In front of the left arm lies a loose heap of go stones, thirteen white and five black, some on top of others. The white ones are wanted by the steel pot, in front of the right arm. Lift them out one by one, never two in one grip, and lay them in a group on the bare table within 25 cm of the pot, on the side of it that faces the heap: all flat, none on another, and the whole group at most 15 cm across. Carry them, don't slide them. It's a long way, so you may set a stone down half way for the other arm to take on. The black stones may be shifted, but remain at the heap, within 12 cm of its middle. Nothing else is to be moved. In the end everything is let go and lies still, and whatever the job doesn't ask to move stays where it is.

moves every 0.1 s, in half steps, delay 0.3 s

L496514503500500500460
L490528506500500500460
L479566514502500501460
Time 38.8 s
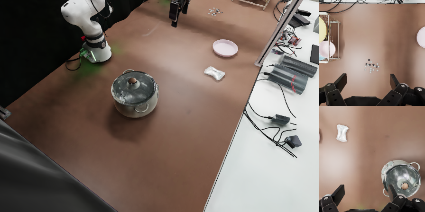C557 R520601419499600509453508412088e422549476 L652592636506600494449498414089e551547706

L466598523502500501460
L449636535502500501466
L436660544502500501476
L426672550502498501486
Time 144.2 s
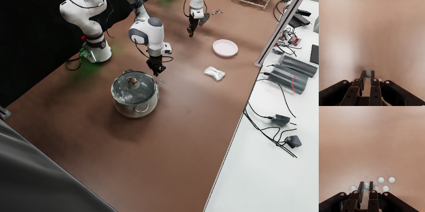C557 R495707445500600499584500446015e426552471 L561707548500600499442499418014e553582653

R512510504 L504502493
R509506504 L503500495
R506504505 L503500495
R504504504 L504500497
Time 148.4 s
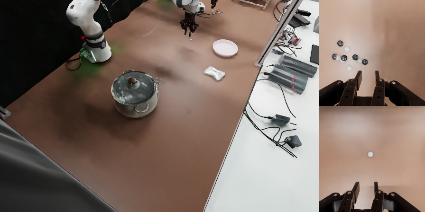C557 R554696537503600501584498446034e457571492 L618698641499600503443502418032e558551698

R527544513497502505500 L503540526495502497500
R515534501497502505500 L503542508494502499500
R507522495 L504536502
R504512493 L505528503
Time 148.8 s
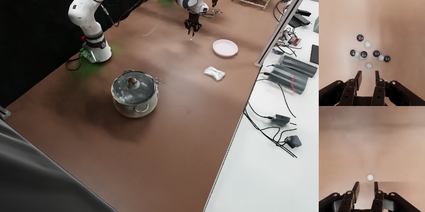C557 R562704548502600501584499446034e466582498 L623703654499600502444501417032e561551700

R501502494 L505518503
R499496493 L504510504
R498494495 L504504506
R498494495 L503502508
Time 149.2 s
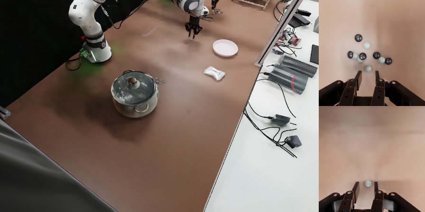C557 R563709548501600501584499445034e468587499 L623708654499600501443500418032e564553699

R498494495 L501502507
R496494494 L498504508
R496494494 L495504506
R497496496 L491502504
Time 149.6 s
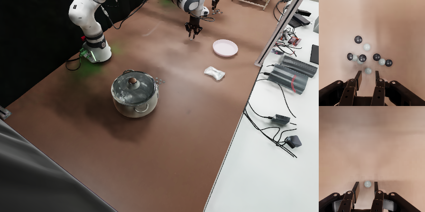C557 R564709548501600501584499445034e468587499 L624708654499600501443500418032e565554698

R496498498 L493500501
L495498497
L497496496
L497496496
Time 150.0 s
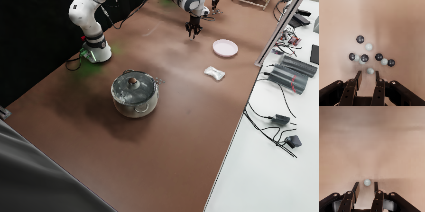C557 R564708548500600500584500445034e468587499 L624709655500600500443500418032e565554699

L497496496
L498496499
hold
L501496503
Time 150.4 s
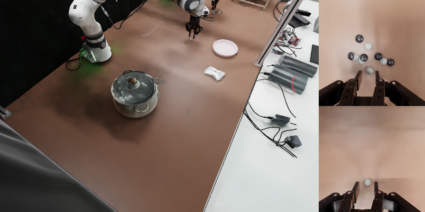C557 R563708548500600500584500445034e468587499 L624709654499600500443499418032e565554699

L501496503
hold
hold
hold
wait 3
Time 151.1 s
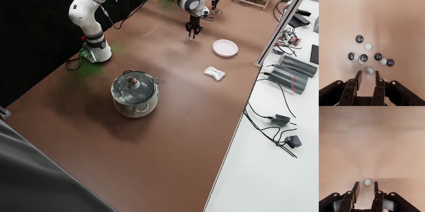C557 R563708548500600500584500445034e468587499 L624709654500600499443499418032e565554699

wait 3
R498508499 L500508500
R498516499 L500516500
R498520499 L501520498
R498522499 L504524497
R502522501 L504528496
R504522502 L506532496
R507522504 L507536495
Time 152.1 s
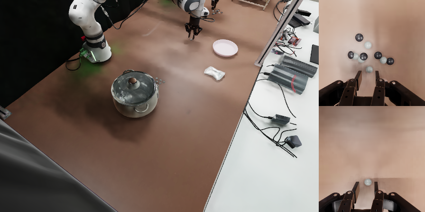C557 R563710547499600500583501445034e469588499 L623709655499600500443499418032e565554699

R509516504 L509532496
R513510506 L509526496
R513506506 L511520496
R515502505503498495500 L512516495
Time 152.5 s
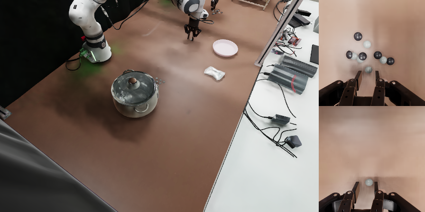C557 R561713547497600499583502445034e469589499 L623711655499600499443499418032e566554698

R515502505503498495500 L513516496
R515502505503498495500 L513516496
R512504504 L511514496
R508504502 L511512496
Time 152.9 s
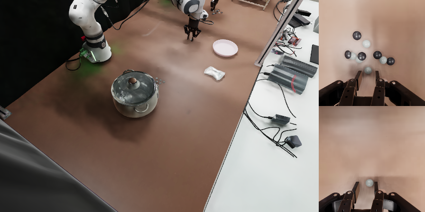C557 R561713547498600499583502445034e469589499 L622712655499600499443499418032e567555698

R507504499 L508508497
R505502498 L504502496
R504500497
R500500500 L500500500
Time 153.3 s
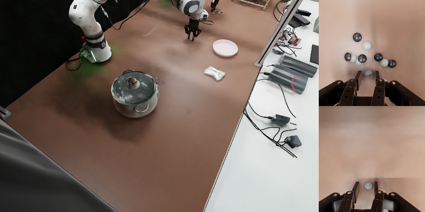C557 R562713548499600501583501445034e470589499 L624714655499600499443499418032e569556697

R500500500
hold
hold
hold
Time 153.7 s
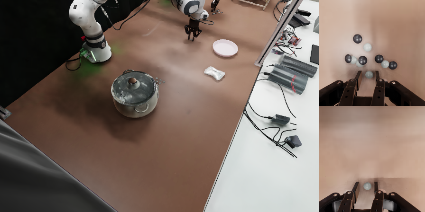C557 R563714548500600500584500445034e470590499 L624714655499600499442499418032e569556697

hold
hold
hold
hold
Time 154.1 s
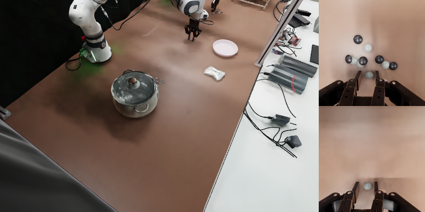C557 R563714547500600500584500446034e470590499 L624714655500600499443499418032e569556697

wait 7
R500498500500502500466 L496498500499502502469
R500498500500502500466 L496498500499500502469
R500500500500500500470 L500500500500500500472
R500500500500500500479 L500500500500500500482
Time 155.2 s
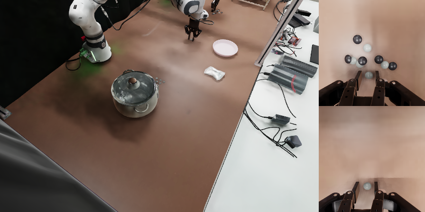C557 R563714548500600500584500446032e470590499 L624714654500600499443499418030e569556696

R500500500500500500486 L502500501500500500486
R500500500500500500486 L502500501500500500486
R500500500500500500486 L501500503500500500486
hold
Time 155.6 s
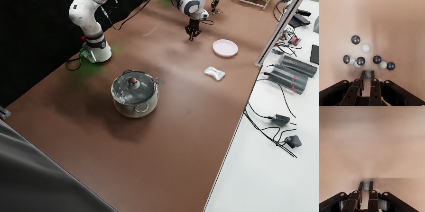C557 R563713548500600500584500446015e470589499 L624714653500600499442499418014e569556696

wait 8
R500484500 L501484503
R500468500 L501468503
R491442487 L495442488500496500490
R480420472 L485418477
R449410432 L462404438500486500490
R416406400 L438400404499478502490
R382422365497500505490 L413416365499470502490
R359436344499500506490 L398432342498466504490
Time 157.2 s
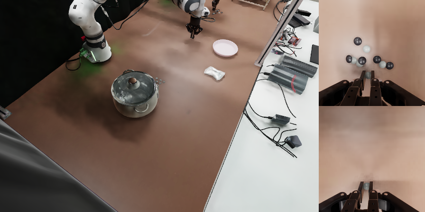C557 R565708548502600501584499446015e468586498 L624709652501600500444500417014e566554697

R347458336 L393456330498462504490
R342474333 L396474327500460504490
R340482337 L401488327500460504490
R343484341 L405498327500460504490
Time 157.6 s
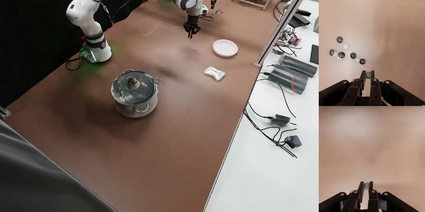C557 R555698530501600500584500446015e459573489 L614698634502600500456500410014e557551696

R345484344 L411504325502460505490
R351482347 L412508324502462505490
R354480349 L413508320503462504490
R356480350 L413508317503462504490
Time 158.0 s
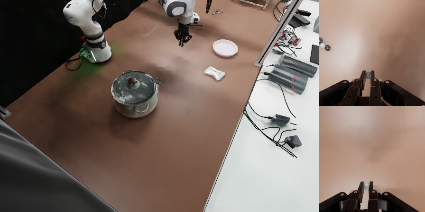C557 R535698502499600501584501446015e443560481 L596695607502600498478499403014e554553687

R355480351 L411506317503460504490
R354482353 L411506317503460504490
R362502361 L418518325504462502490
R369522369496502496490 L425530333504466502490
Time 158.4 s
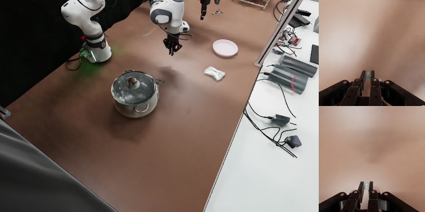C557 R518697482498600502584502446015e432553479 L583695585501600498495499400014e554559677

R387538392 L441546354502470501490
R403546413 L452558373502476501490
R433544437 L467560405502482501490
R458546454 L479558427503486499490
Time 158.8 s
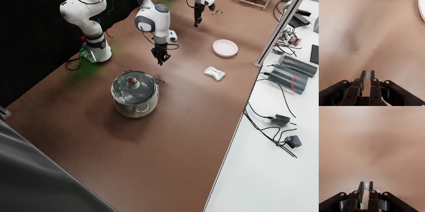C557 R500699460499600501584502446015e423549479 L569697562500600499514499401014e552569664

R483542471 L491548451503492499490
R500540482 L496536467
R505532489 L498524477
R512524490 L498514481
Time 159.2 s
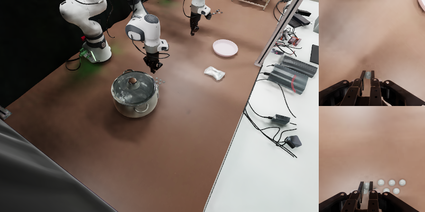C557 R490706450499600500584501446015e422550475 L564706550500600499523499403014e550580654

R513514493 L497504483
R510506494 L495498484
R507502495 L494496486
R504500496 L494494486
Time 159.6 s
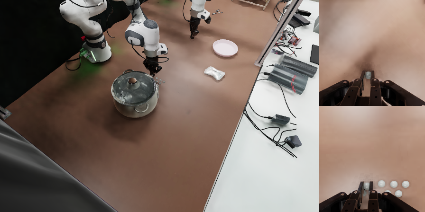C557 R490711449500600501585501447015e425552470 L564711549500600500524500403014e551584651

R503500495 L494496490
R503500495 L496498494
R502500496
hold
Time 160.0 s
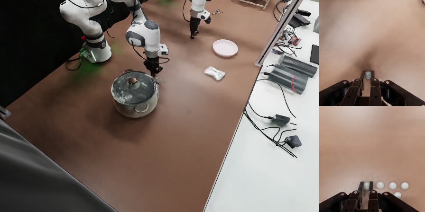C557 R490711449500600501585501447015e426553469 L564710547500600499524499403014e550585651

hold
hold
hold
hold
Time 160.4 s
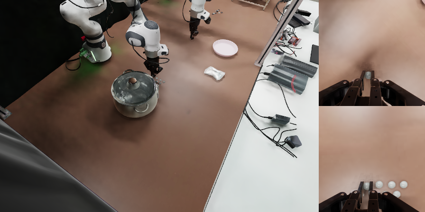C557 R491711448500600500584500445015e426553469 L563710546501600500524500403014e550586650

hold
R498504499 L497508501
R498510499 L497516501
R498512499 L497518501
R499512502 L498518499
R501508503500500500514 L500512496499500502514
R502504501500500500509 L501504494497500501514
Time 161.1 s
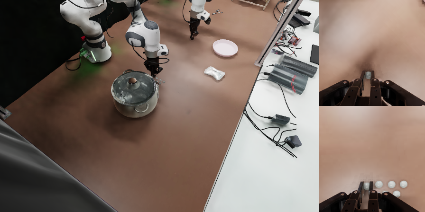C557 R491712448500600500584500445015e427553469 L564711547501600500524500403014e550586650

R502486501500500500509 L501486494497500501514
R503468499 L501468494497500501506
R508442511 L507444508
R512420521 L514422525
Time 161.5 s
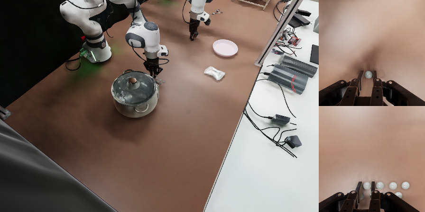C557 R491713448500600500584500445023e427554469 L563713547500600501524501403028e550587650

R526408551 L535410564499496502500
R538404575500496504500 L556408602501494503500
R555420604499496506511 L577428646501492503507
R570436624499498506511 L587448675500492504507
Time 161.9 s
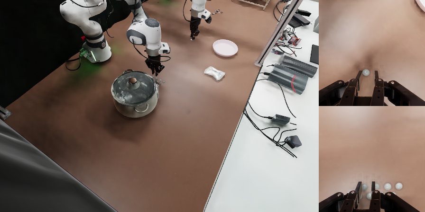C557 R494708450502600500583498444023e425552472 L565707546501600500525499403028e550584651

R579460638502500505508 L589470688500492504505
R584476641502500505500 L586482691497492505500
R586490637504500506500 L582488689496492504500
R589500634503502508500 L579490685494492504500
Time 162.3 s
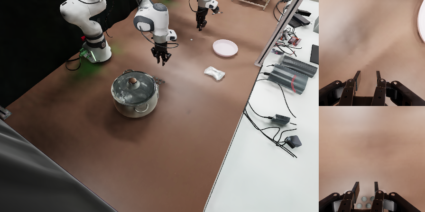C557 R507696468503600499584497446035e424549481 L581697564502600502531501405036e554571662

R593506632503502508500 L578488680492492503500
R597508632503502508500 L577486677492492503500
R599508632503502508500 L576484674493492501500
R600508631503502508500 L577484673493492501500
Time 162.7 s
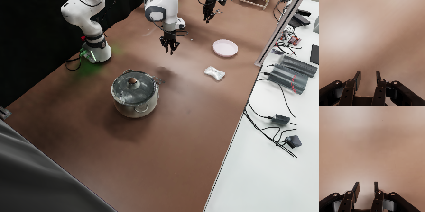C557 R519694487503600499584496446034e429551484 L596698587501600503536503407036e557563673

R603508630503502508500 L577486668493492501500
R604508628501502507500 L578488666493492501500
R605508626501502507500 L576488666491492500500
R606508627499500506500 L572490664492492498500
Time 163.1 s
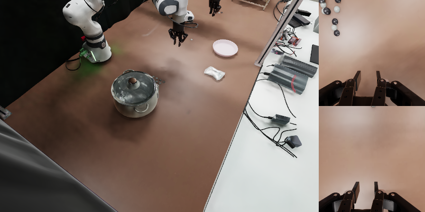C557 R533694508503600500584497446034e440557484 L611697612500600503541503409036e558557684

R601516620498500508500 L565498656492494498500
R598524612498502508500 L559508646492494498500
R586536592498502508500 L542520622492496498500
R576546576499502506500 L532532601494496499500
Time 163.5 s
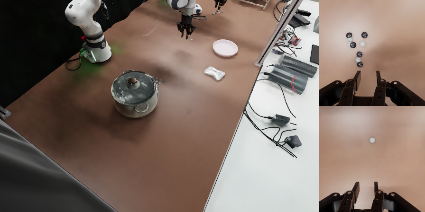C557 R550695532503600501584498446034e454568490 L629697640500600503548503412036e561553693

R555550550499502506500 L520538568494498499500
R541550530499502506500 L513546540494500499500
R526542511497502505500 L510548516494502499500
R516534499 L509546500494502499500
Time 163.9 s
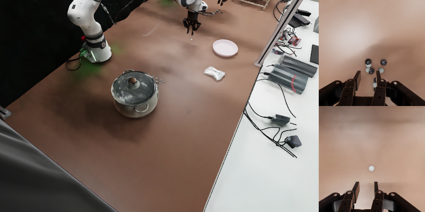C557 R559699545502600501584499446034e463578496 L636700656500600503551503414036e563553697

R507522495 L510536494495502497500
R503512495 L511528492495502497500
R503502495 L508516493495502497500
R503496495 L504510493494502499500
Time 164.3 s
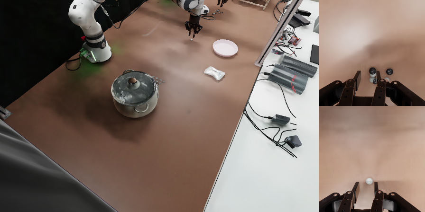C557 R563707548502600501584499446034e468586498 L638706660499600502551502414036e567555696

R501494494 L501506494494502499500
R498494495 L500504496494502499500
R498494495 L497504496494502499500
R496496494 L497504496494502499500
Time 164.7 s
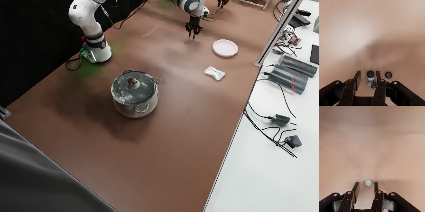C557 R564709548501600501584499446034e468587498 L639708659499600502551502414036e569557695

R497496496 L496504498
L496504500
L495502502
L495500502
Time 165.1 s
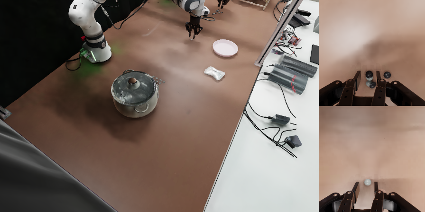C557 R564708548501600500584499445034e468587499 L640708659500600501551501414036e569557695

L495498502
L497496501
L497496501
L500496500
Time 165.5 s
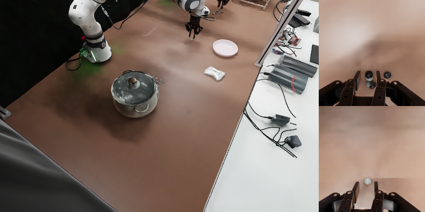C557 R564708547500600499584500445034e468587499 L639709659500600500551500414036e570557695

L500496500
R499508502 L500502500
R502516501 L500508500
R502522501 L500514500
R504522502 L500518500
R505522503 L500522500
R505520503 L502526501
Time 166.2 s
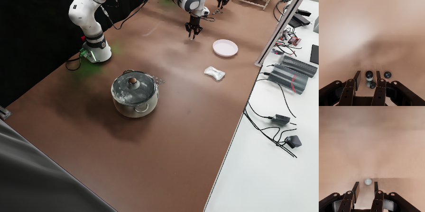C557 R563709547499600499584500445034e469588499 L639709659500600499551500414036e570557695

R507520504 L503530499
R508514502 L503524499
R510508503 L504520500
R512504504 L505514498
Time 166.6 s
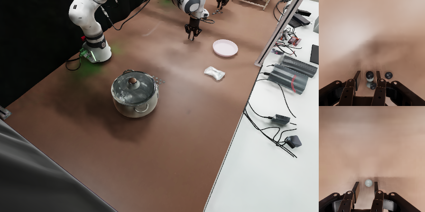C557 R563712547498600499584501445034e470589499 L639711659500600499551499414036e571558695

R512502504 L505510498
R512500504 L506508496
R510502503 L506508496
R506502501 L506508496
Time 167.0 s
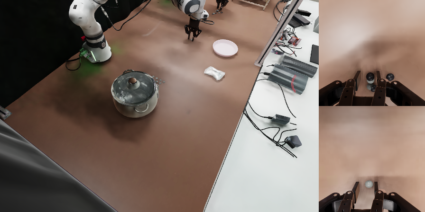C557 R562713547498600499584501445034e470590499 L638713659500600499551499414036e572559694

R503502499 L506506496
L506504496
L505502498
hold
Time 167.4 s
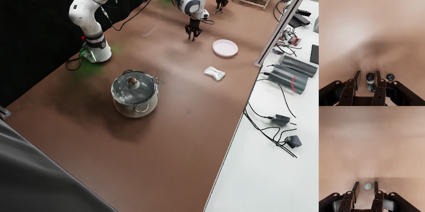C557 R564713548499600500584500445034e470590499 L639713659500600499551500414036e572559694

hold
hold
hold
hold
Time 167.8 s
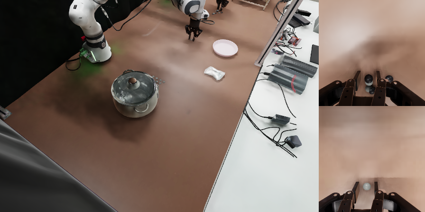C557 R564714548500600500584500445034e470591499 L639714659500600499551500414036e573560693

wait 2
R498500499500500500466 L497498501500500500465
R498500499500500500466 L497498501500500500465
R498500499500500500470 L497498501500500500468
R496500500502500501479 L497498501500500500478
R496500500502500501486 L497498501500500500486
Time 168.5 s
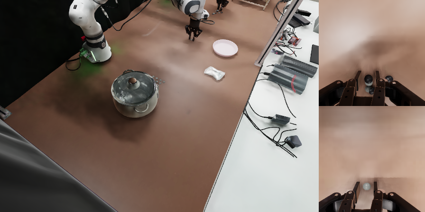C557 R564714548500600500584500445026e470591499 L640714659500600499551499414028e573560693

R496500500502500501486 L497498501500500500486
R496500500502500501486 L497498501500500500486
R496500500
R496500500
R496500500
R496500500
R496500500
R496500500
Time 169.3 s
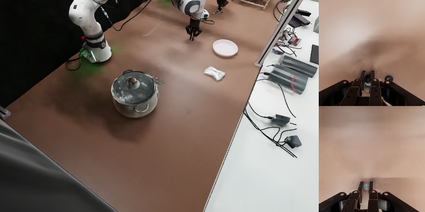C557 R564713548500600500584499446015e470591499 L640714659500600499551499414015e573560693

R496500500
R496500500
R496500500
hold
